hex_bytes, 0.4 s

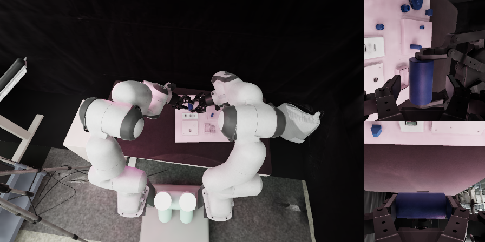R 84 1027 650, -82 57 -2, 3 0 -100, 56. L 63 1017 649, 82 58 1, 58 -82 3, 58. Camera 1209, 2 88 47, 100 -2 0

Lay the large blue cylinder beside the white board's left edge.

80380E8027FF80180CCF480680483180B8047EACAC
